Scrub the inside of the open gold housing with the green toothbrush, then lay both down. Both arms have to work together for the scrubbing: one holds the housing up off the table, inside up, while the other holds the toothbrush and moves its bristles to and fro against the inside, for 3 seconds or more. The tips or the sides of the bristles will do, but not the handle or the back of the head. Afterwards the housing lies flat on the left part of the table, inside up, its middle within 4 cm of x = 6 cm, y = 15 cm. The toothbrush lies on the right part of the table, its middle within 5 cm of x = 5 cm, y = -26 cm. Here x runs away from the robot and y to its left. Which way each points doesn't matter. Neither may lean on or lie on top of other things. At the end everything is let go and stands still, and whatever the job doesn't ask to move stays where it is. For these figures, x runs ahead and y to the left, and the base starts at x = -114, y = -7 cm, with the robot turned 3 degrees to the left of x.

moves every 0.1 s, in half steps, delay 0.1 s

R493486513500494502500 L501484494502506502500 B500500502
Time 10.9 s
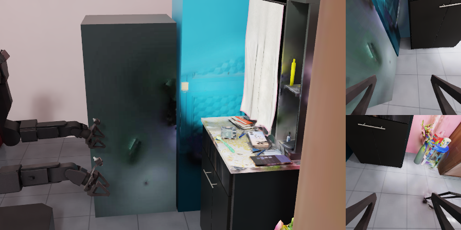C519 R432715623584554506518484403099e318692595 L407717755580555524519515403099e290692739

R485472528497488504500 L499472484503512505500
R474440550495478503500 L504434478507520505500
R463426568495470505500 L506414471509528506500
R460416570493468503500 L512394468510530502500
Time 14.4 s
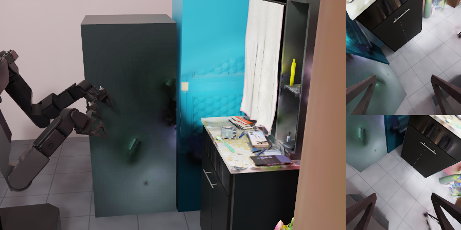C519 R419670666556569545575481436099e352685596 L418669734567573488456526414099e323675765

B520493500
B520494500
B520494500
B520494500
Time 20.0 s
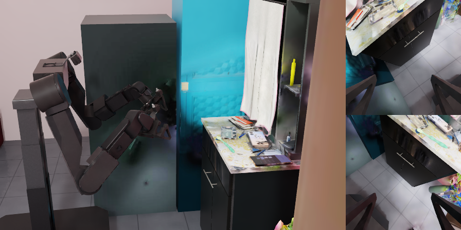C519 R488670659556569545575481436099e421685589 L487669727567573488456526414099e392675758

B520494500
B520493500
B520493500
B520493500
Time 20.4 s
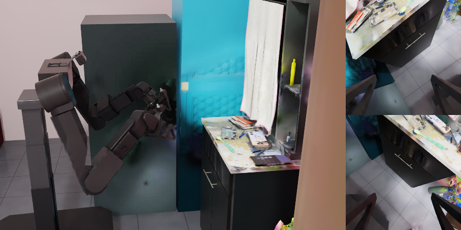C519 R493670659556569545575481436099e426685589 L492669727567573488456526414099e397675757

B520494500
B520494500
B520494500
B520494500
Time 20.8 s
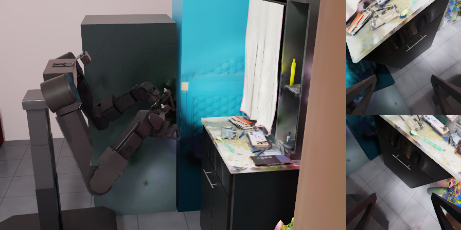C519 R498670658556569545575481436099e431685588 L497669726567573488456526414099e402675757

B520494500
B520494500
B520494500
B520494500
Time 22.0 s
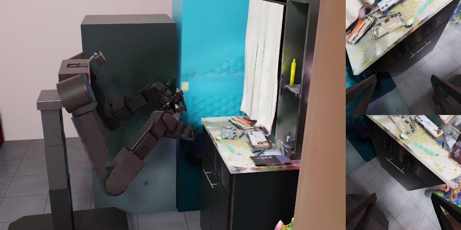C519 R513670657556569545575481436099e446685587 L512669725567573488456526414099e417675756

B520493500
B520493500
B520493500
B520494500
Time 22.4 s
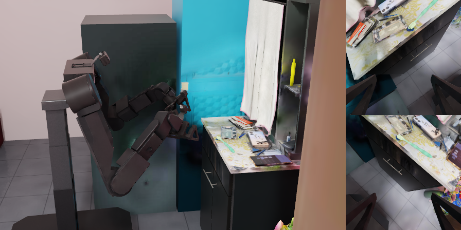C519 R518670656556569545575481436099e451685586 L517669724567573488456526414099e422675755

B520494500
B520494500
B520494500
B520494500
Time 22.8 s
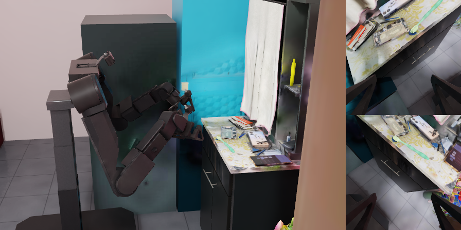C519 R523670656556569545575481436099e456685586 L522669724567573488456526414099e427675755

B520494500
B519494500
B519494500
B519494500
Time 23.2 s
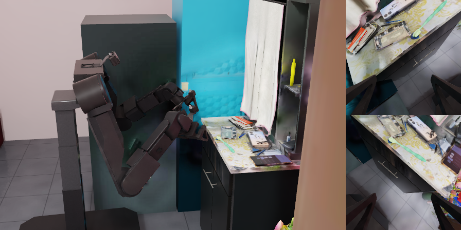C519 R528670655556569545575481436099e460685585 L527669723567573488456526414099e432675754

B520494500
B520494500
B520494500
B520494500
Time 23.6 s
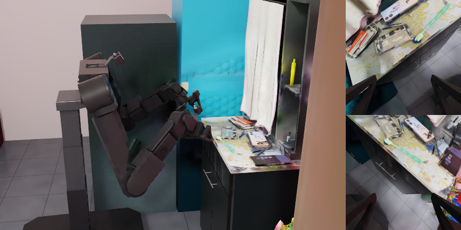C519 R533670655556569545575481436099e465685585 L531669723567573488456526414099e436675754

B520494500
B520494500
B520494500
B520493500
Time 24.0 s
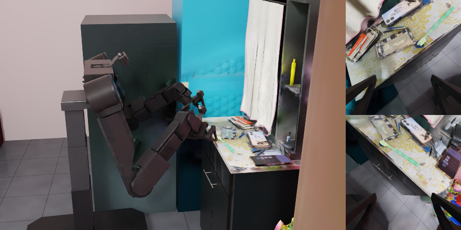C519 R538670654556569545575481436099e470685585 L536669722567573488456526414099e441675753

B520493500
B520493500
B520494500
B520494500
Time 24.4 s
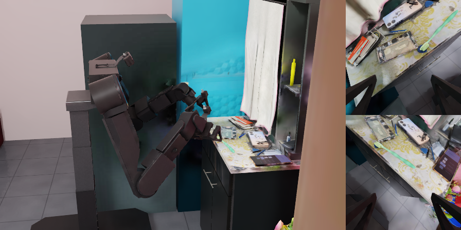C519 R543670654556569545575481436099e475685584 L541669722567573488456526414099e446675753

B520494500
B520494500
B520494500
B520494500
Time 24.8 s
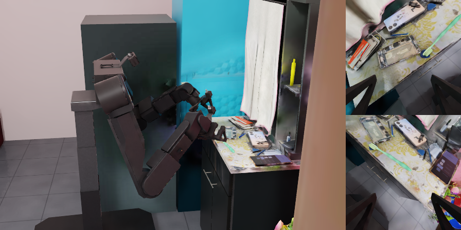C519 R547670653556569545575481436099e480685584 L546669721567573488456526414099e451675752

B520494500
B520494500
B520494500
B520494500
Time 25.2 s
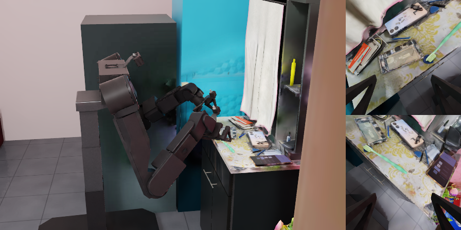C519 R552670653556569545575481436099e485685583 L551669721567573488456526414099e456675752

B520494500
B520494500
B520494500
B520494500
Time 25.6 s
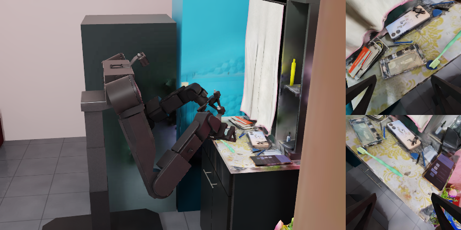C519 R557670652556569545575481436099e490685583 L556669720567573488456526414099e461675751

B520494500
B520494500
B515495500
B510496500
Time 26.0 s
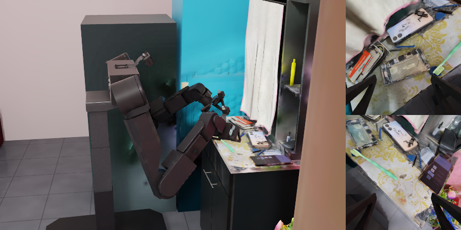C519 R562670652556569545575481436099e494685582 L561669720567573488456526414099e465675751

B505497500
hold
hold
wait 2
R500500500500494502460 L500500500502508502500
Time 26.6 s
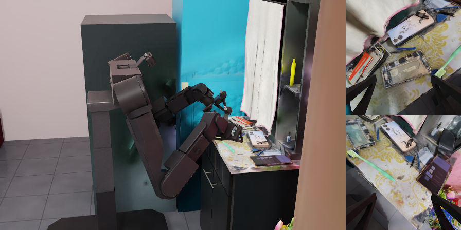C519 R563670652556569545575481436099e496685581 L562669720567573488456526414099e467675751

R500500502498488502460 L500500498505514507500
R505498505495480503460 L506500511510522510500
R506500511495474507470e558456452 L515494517510528510500e530420579
R511508518491474506485e567446449 L519496528512528512500e533406586
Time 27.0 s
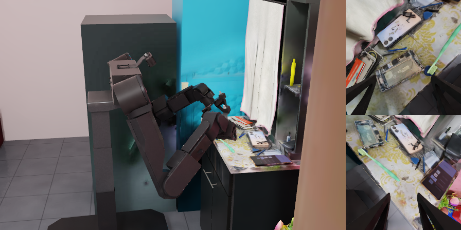C519 R562669655546571554584485448037e501682578 L561670715560577476439524424099e470669756

R509516518487472504500 L515506537519530516500
R504520533492472509500 L520512526513528515500
R503524537492474509500e557454488 L521516516510528514500e542426536
R509524540492474509500e565444488 L522518524509528516500e544416539
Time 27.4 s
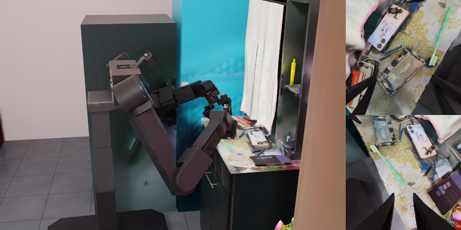C519 R562671662531574559594486468033e512673573 L563672716545584468419523445099e477655766

R510528532487472506500 L522518543517528516500
R509530538490472508500 L526518535513526515500
R504534545492472511500 L523522521509526516500
R505530548494474511500e555452523 L525520517508526514500e558438497
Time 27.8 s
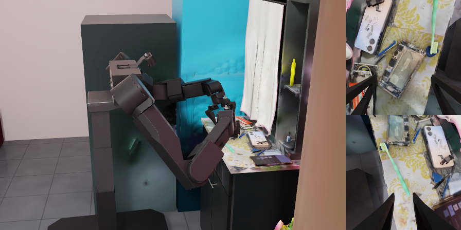C519 R563676667517580557599488489033e523664574 L564677722528591470407518469099e485643769

R501522551496476509500e554450525 L525514507506526513500e560438493
R505518525491482502500 L522506514510516510500
R503516519495486507500 L521504508505512507500
R497516526497484507500 L514508501504518509500
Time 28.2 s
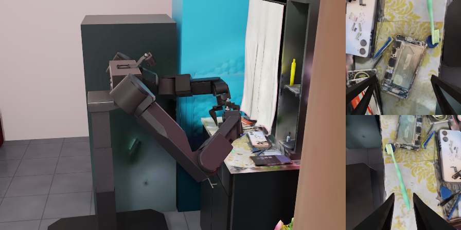C519 R563680672504582556600492504033e530657577 L566680723516594469402512486099e494635768

R498510532497484506500e530470526 L518504501505514507500e540464483
R497506528499486504500e527470519 L520496502503510505500e533464488
R501508518495484503500 L514498511509514506500
R499512518497482506500 L515502505507518507500
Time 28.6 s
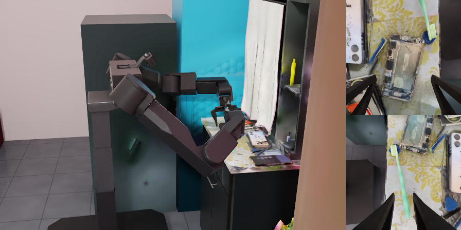C519 R563681676496583555599495515033e535652580 L567681724507595470400507498099e500630765

R499512524497482506500 L516504499507520507500
R498506522497484507500 L516498499505516507500
R499504518497484506500e523470527 L516496501505514505500e539418485
R499502514498492502500e515478517 L514484511508508500500
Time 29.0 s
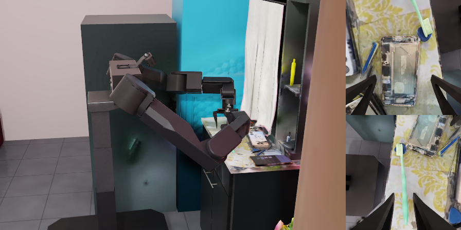C519 R563683678486584552596499527033e538649584 L567685722496596471401500513099e506625761

R500502510 L513480508507502497500
R494502511 L504494503
R492502511 L504496503
R492502511 L504496501
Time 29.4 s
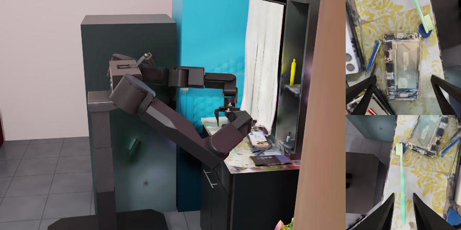C519 R564683677486585551596499527033e539647585 L569683723497597474401501514099e508619760

R492502511 L504496503
R494500511 L504496503
R497500507
hold
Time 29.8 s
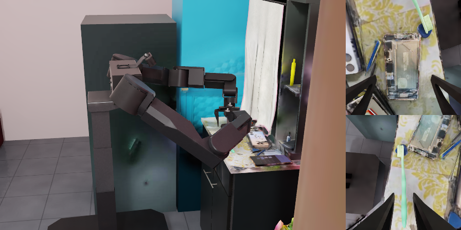C519 R563683679486585551596499528033e539647585 L569683723497597474401501514099e508619760

hold
hold
R497512506500500500492 L501512496
R494522511500500500492 L501522492
R494522509 L501518486
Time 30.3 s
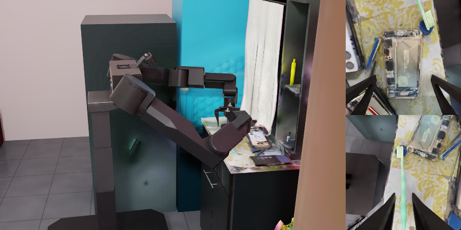C519 R563684680487585552596498528025e539647586 L570683725499597476401502514099e508619760

R491524506 L495526481e507492493
R492530500 L496526487e509482496
R490526500 L493516503506502501500
R490524500 L503500496
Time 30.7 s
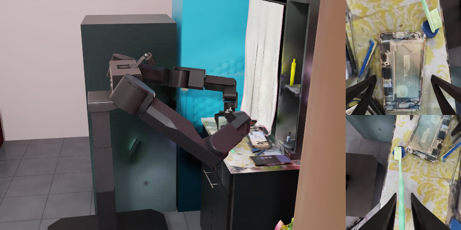C519 R563686681487585552596499527025e539648588 L569689723497597475401500512099e509619759

R492522500 L500500490
R492522500 L499506494e509474498
R492522499 L497508495e509470496
R492520499 L495500505506506499500
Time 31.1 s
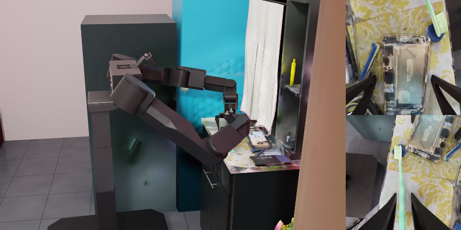C519 R563688682487584552596498527025e539649588 L570690721497597474401501512099e510618758

R492520499 L496504501
R490520498 L494506501
R490520498 L494508499e505480497
R490518498 L494506497e507480497
